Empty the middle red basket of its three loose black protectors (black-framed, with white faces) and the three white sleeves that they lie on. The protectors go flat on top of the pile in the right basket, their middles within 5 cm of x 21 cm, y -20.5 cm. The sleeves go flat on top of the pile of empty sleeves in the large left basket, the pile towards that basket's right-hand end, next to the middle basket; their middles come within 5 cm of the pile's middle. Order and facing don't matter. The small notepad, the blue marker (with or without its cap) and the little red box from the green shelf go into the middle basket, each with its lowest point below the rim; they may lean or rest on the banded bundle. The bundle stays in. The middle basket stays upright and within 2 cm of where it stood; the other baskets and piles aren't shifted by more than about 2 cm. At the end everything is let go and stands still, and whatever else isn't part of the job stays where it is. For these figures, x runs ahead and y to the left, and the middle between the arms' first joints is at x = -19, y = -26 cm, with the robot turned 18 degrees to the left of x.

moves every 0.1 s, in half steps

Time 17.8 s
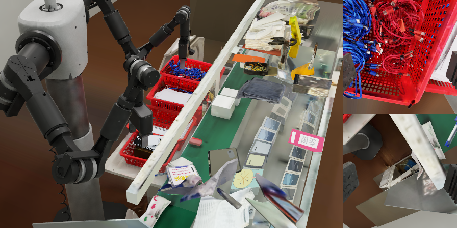C537 R473737527499600502551502414080e438729484 L517784735499600499485499401080e459774735

R502506512500500500490 L494500487
R505512520500500500490 L488504473
R511524547500496498495e507498509 L477506439498502500500
R516536570502496498500e513502518 L465506412500504500500
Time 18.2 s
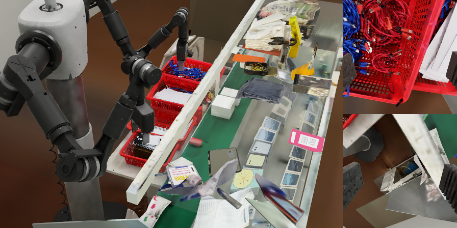C537 R475740535501600503553502415072e440730488 L514784727500600500484500401080e457774730

R517546592502494498500 L455508383500506500500
R520554614501492496500 L449508366498506500500
R522556624501490496500 L444508361498506502500e463508437
R521556622502490498500 L444508363498508502500e466504448
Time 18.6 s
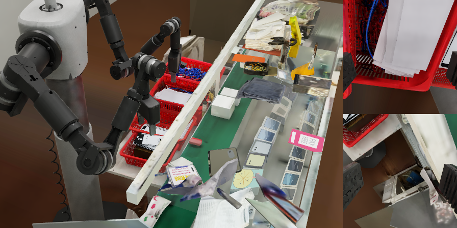C537 R479749556505600504557500418071e446735499 L506785703500600500481500402080e450776717

R519558621502490498500e526522571 L451516368500508500500
R519562622502490498500e522520570 L450524362500508500500
R513578607503488495500 L457542369498510502500e469506468
R502592597507484493500 L466558378498510502500e482506488
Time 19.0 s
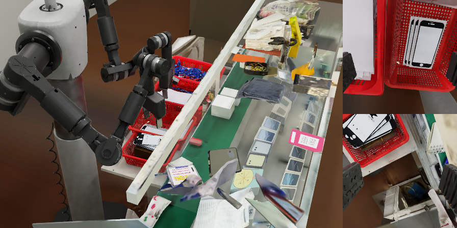C537 R484762582508599507564500423071e450741515 L496789674501600499474499403080e443776707

R486614575509482493500 L479568406502510502500
R477626554509480493500 L485568423500508502500
R469632539511480492500 L491550449e508502515
R468630529511482492500e431554457 L494532473500502502500e524500527
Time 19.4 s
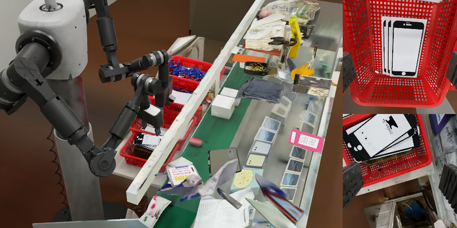C537 R480788599515597519576501436071e438756513 L493803657500600499468499405080e441778707

R453624499515480490500e412544422 L501518492
R441616470518478487500 L500506500
R438600448518482487500 Le528496524
R436584436517484490500 Le535494533
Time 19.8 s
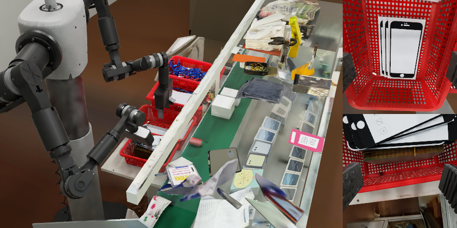C537 R470808597522590538587500450071e418763496 L492805656500600499468499405080e445777711

R454560446509490495500e425472410 L507500505
R471544454502496500500 L505500503
R490522475 Le523494521
R497512482 Le525494523
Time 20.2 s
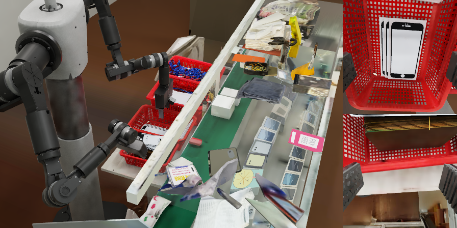C537 R464814592522588543589501454071e408760485 L493805656500600500469500405080e448777714

R501508490 L503500506
R503508490 L498500498
R503506490
R503506490
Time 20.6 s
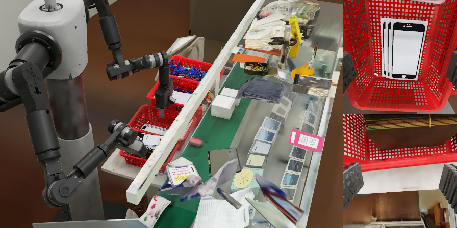C537 R464814592522588543589501454071e408760485 L493805657500600500469500405080e449777715

R501504494
hold
hold
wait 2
L494514501
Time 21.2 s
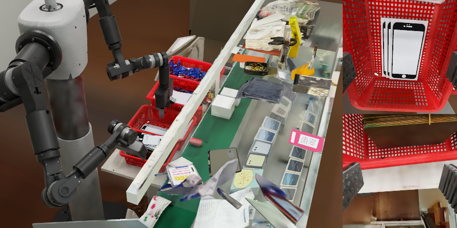C537 R464814591522588543588501453071e408760485 L493805656500600500469500405080e449777716

L488526502500502500500
L470556502502506502500e491518538
L456580502502508502500e483528549
L455592508502508500500
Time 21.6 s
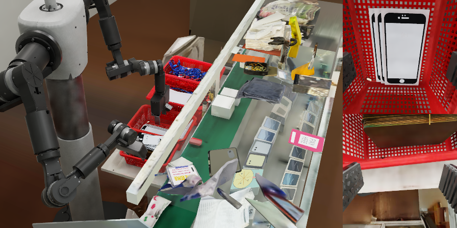C537 R464814591522588542588501453071e408760485 L488814656501600499465499406080e447780721

L452598507500508500500
L465586507
L479568507
L488550504
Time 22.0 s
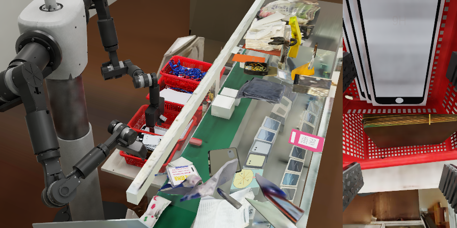C537 R464814591522588542588501453071e408760485 L482833656501600499462499407080e440786728

L494540503
L498520502
L499504504
hold
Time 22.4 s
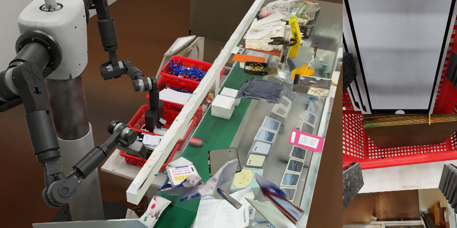C537 R464814591522588542588501453071e408760485 L481837657501600499462500407080e439786729

Le493502493
Le493502493
L496502499
hold
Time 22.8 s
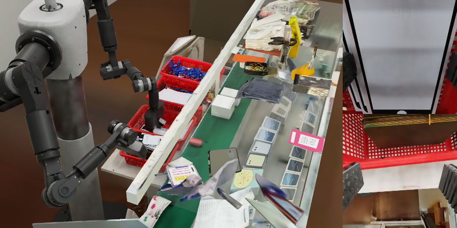C537 R464814591522588542588501453071e408760485 L481837657501600500462500408080e438787728

hold
L502502500
L500504500
L500504500
L500504500
L500506500
L500506500
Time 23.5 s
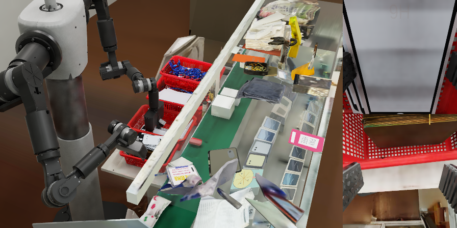C537 R464814591522588542588501453071e408760485 L481838657501600500462500408080e438787728

L500504500
L500500500
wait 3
L500498500500500500495
L500498500500500500495
L500500500500500500494
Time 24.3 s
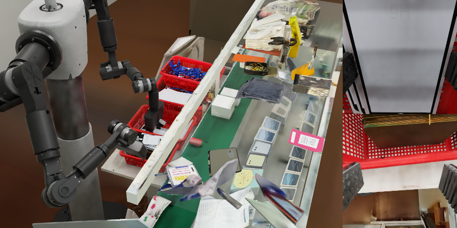C537 R464814591522588542588501453071e408760485 L481838657501600500462500408077e438787728

L500500500500500500494
L500500500500500500494
L500500500500500500494
L500500500500500500494
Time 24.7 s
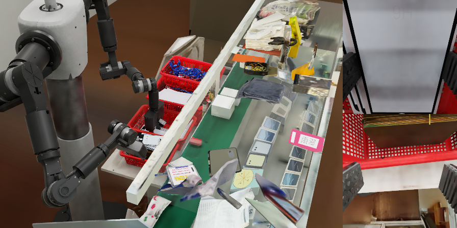C537 R464814591522588542588501453071e408760485 L481838657501600500462500408071e438787728

L500500500500500500494
L500500500500500500495
L500500500500500500507
hold
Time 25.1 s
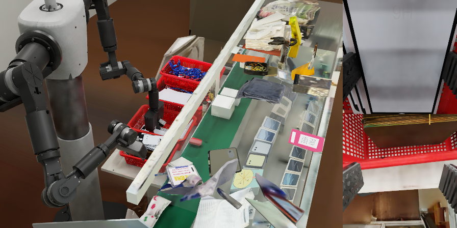C537 R464814591522588542588501453071e408760485 L481838657501600500462500408071e438787728

hold
hold
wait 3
R500510500500498500460 L500488500
R502518502500496500460 L500476500
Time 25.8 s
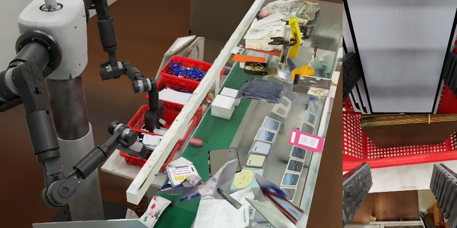C537 R465816591522588543589500454045e408760485 L481837657501600500462500408071e438786728

R500526502500496500460 L502446500
R498530502500496500464e505492495 L502422500
R498530500500496500476e509488493 L503404493
R500528498 L503396493
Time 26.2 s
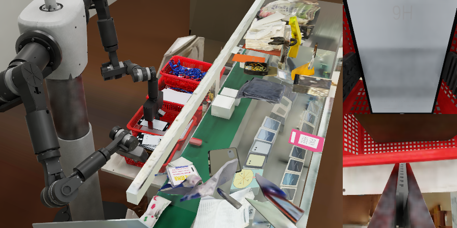C537 R464822591520588543590500457000e408759484 L480821658500600501461501408071e441784723

R500528500500496500500 L504410469
R498530502500494500500 L504422445
R501526504 L501454421498498500500
R503522508e515496506 L500478403
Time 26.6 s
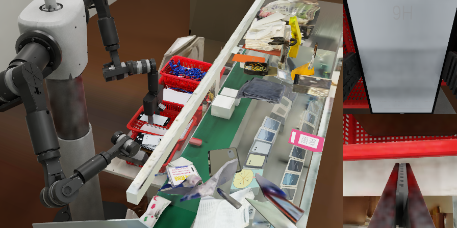C537 R465827591520588543591500459000e407760485 L481808648500600500463500407071e445779713

R504516514e521494507 L497490391500498500500e524452428
R506510511 L498494383500496498500e548436439
R508502515 L502498399
R506500515 L505504423
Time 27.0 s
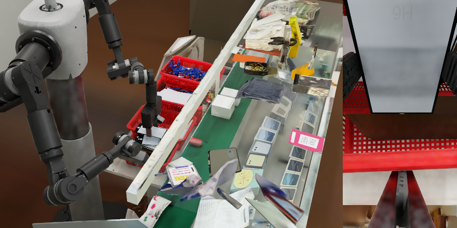C537 R466830593519588544591500459000e410760486 L479808625499600499465499406071e452767701

R504500514 L505518451
R503500510e517492506 L509532479504500497500
R503500506e518488499 L503532490
L504524499
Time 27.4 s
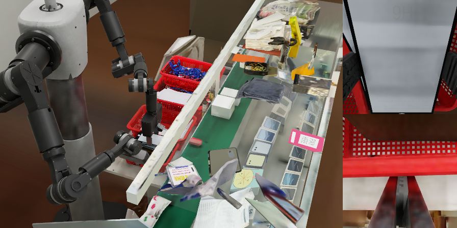C537 R466830595519588543591500459000e412759487 L480814617500600500465500406071e459761698

L500514500500500500514
L500504500500498500510
hold
Re508494499
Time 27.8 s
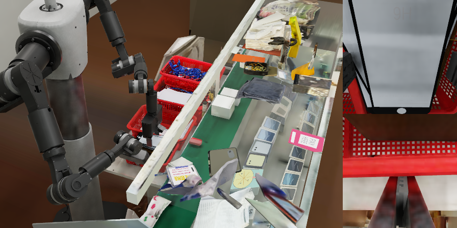C537 R466830595519588543591500459000e412759487 L480815617501600500465500406080e459761698

Re508494499
hold
hold
hold
L500488502
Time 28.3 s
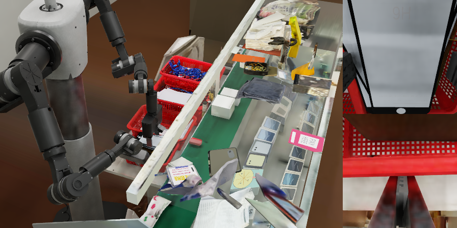C537 R466830595519588543591500459000e413758487 L480815618501600500466500406080e459761699

L501476504
L507468521
L512462539
L521478564500498500500
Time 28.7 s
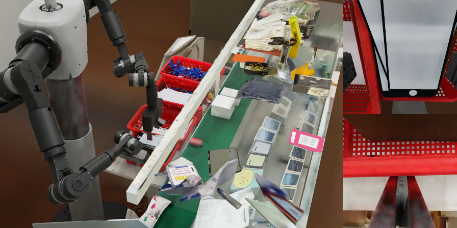C537 R466830595519588543591500459000e413758487 L481809624501600500465501406080e460762703

L526490583500496500500e494540557
L533500604500494500500e490548572
L532504611
L535508604
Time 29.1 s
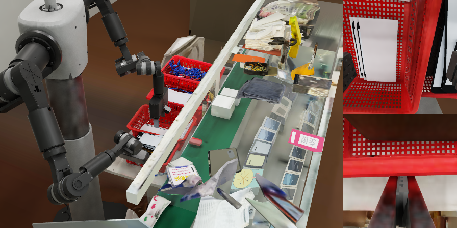C537 R466830595519588543591500459000e413758487 L487807642501600500468500405080e461769716

L535510588
L527508561e491518540
L518506538e486516518
L504504514
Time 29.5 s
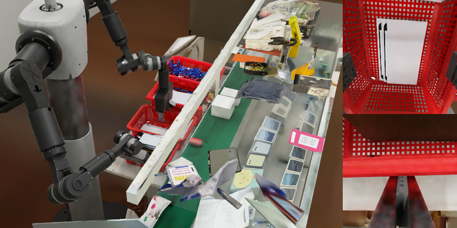C537 R466830595519588543591500459000e413758487 L493809655501600500468500405080e460772726

L501502504
hold
hold
L494512503500500500495
L489524506500500500495
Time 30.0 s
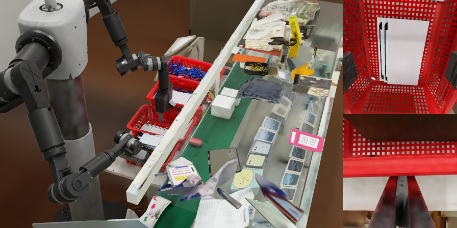C537 R466830595519588543591500459000e413758487 L493810656501600500469500405078e460773726

L470556514498504500494
L456580520498506502494
L451592527500506502494e429552528
L453594525500508502494e419554524
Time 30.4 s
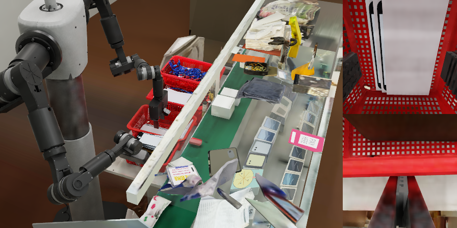C537 R466830595519588543591500459000e413758487 L485826659501600499464499407070e450781733

L461582512499504504494
L483564506500500502494
L495540507502500500494
L498522502500500500494e472512488
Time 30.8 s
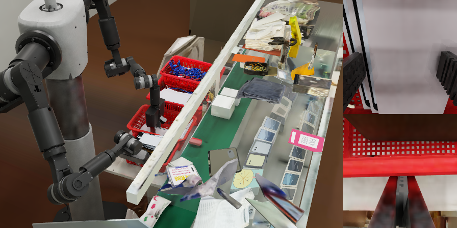C537 R466830595519588543591500459000e413758487 L482837661501600498463499407062e443786735

L497510492500500500494e471512478
L487504482500498502494
L488500473500500502494
L487500467500500500494
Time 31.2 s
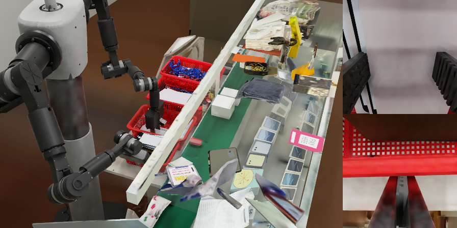C537 R466830595519588543591500459000e413758487 L481838658500600499464499407054e439787731

L488500471500500500494e484502472
L489500479498502500494e482502476
L494486489498500500494
L497474496500500502494
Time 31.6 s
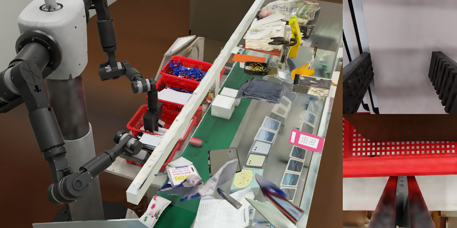C537 R466830595519588543591500459000e413758487 L479837655500600499463499407048e437787727

L506480511494494501494
L514490526488488502494
L509508523492492501494
L504524512496498501494
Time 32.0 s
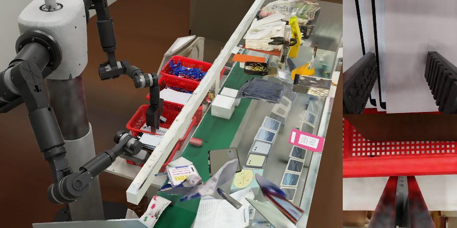C537 R466830595519588543591500459000e413758487 L481835657499600492468493406041e436788731

L501516506498500500494
L499506504500500500495
hold
hold
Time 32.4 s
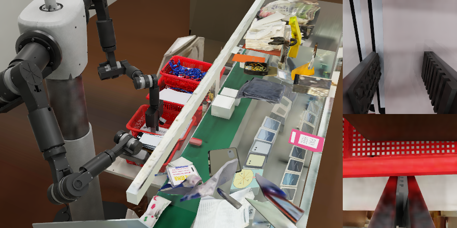C537 R466830595519588543591500459000e413758487 L481837657499600492468492406036e435788732

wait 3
L500502502
L502504502
L500504500
L500504500
hold
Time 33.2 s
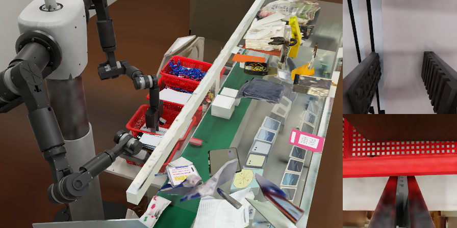C537 R466830595519588543591500459000e413758487 L481838657499600492468492406036e435788732

L500502502
L500504500
hold
hold
hold
L500498500
L500496500
L500496500
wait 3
L497500496
L497500490
L496500488
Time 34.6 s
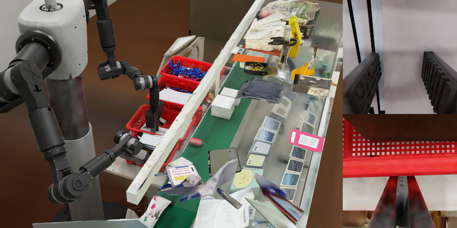C537 R466830595519588543591500459000e413758487 L481838657499600492468492406036e435788732

L497500490
L497500494
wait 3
L499500496
L497500494
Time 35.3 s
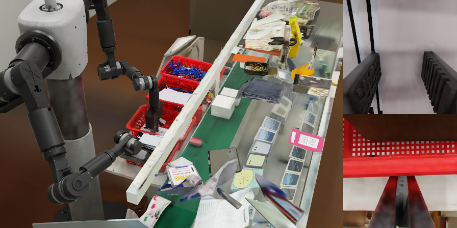C537 R466830595519588543591500459000e413758487 L480838656499600493468493405036e435788730

L497500496
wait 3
L499498496501498504500
L499496496503498508500
L501492496503498510500
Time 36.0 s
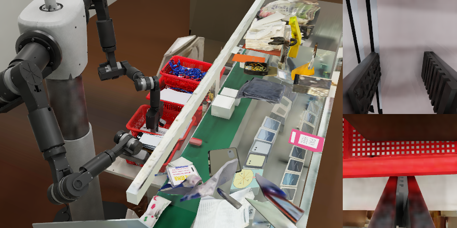C537 R466830595519588543591500459000e413758487 L480838656497600494469493405036e436788729

L501490494502498512500
L501488494502500512500
L501488496504502512500e535480491
L501486496503506508500e536482499
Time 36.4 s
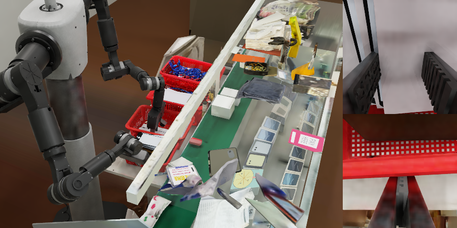C537 R466830595519588543591500459000e413758487 L479836656486599497469493405036e441785726

L504486497502512502500
L499486496500516498500
L497486494497518494500
L497484494494512489500
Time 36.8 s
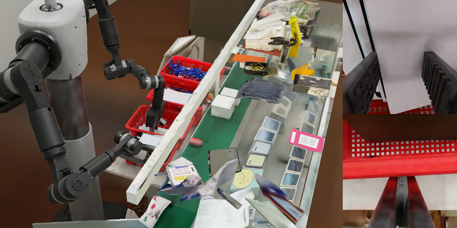C537 R466830595519588543591500459000e413758487 L479834655487599499460494408037e444783726

L497482494492506485500
L495484493492502485500
L493486493492500485500
L493486491494494489500
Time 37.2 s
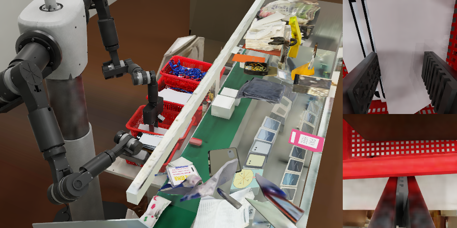C537 R466830595519588543591500459000e413758487 L479829654501600493459494409037e441786729

L493488491497488494500
L494490487498490500500e477506477
L494490487499492504500e482502472
L494490485493496509500
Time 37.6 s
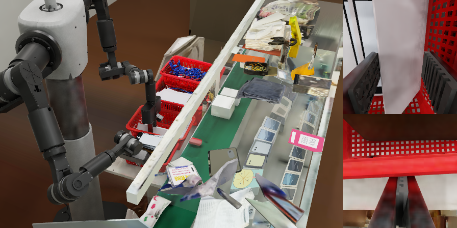C537 R466830595519588543591500459000e413758487 L478827651502600491464492407036e437787727

L496492488489500510500
L497494490487502510500
L495494491485504510500
L497496490483502508494
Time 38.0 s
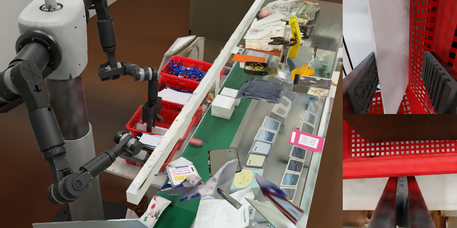C537 R466830595519588543591500459000e413758487 L476825648493598482463481409036e437787727

L497500492483500506494
L497502496487500506488e506502529
L498502498491500505489e512500529
L503500504498500500487
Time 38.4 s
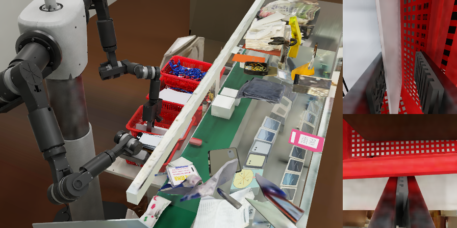C537 R466830595519588543591500459000e413758487 L475826647488595472465469412020e437788732

L503498504500498500488
L502496502500500500491
L503496504500500500492
L500494502500500500495e514496512
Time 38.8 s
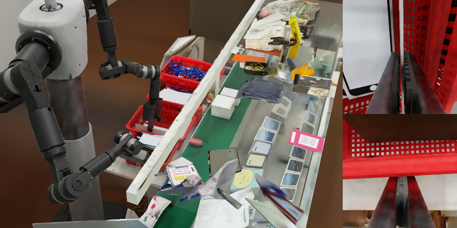C537 R466830595519588543591500459000e413758487 L476825647488595471465469411003e437788732

L500494500e516496512
L503488504
L502484502
L502488500
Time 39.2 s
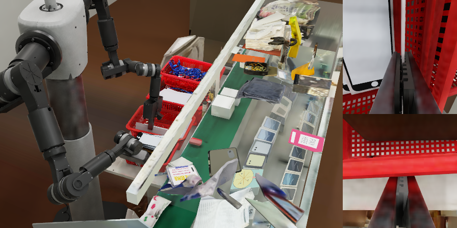C537 R466830595519588543591500459000e413758487 L476823647489595471465469411001e439787733

L500496500
hold
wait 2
L503488504
L503476506
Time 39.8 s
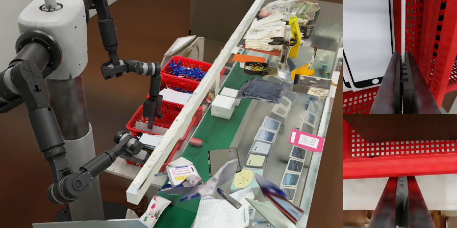C537 R466830595519588543591500459000e413758487 L476821648488595472465469411001e440786733

L510448511
L513426518
L525418531
L534414544496500499500
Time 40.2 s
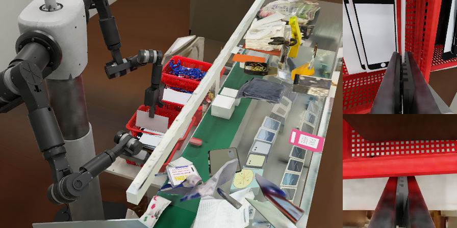C537 R466830595519588543591500459000e413758487 L479806653488595472464469412001e446783733

L551422559e551474533
L561426576496500501500e557470544
L569432585496500501500
L571436587494498499500
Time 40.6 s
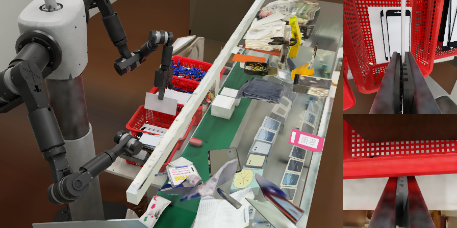C537 R466830595519588543591500459000e413758487 L490791669486594468465465413001e455778740

L568454593
L563474600
L551498592
L547510586e500496544
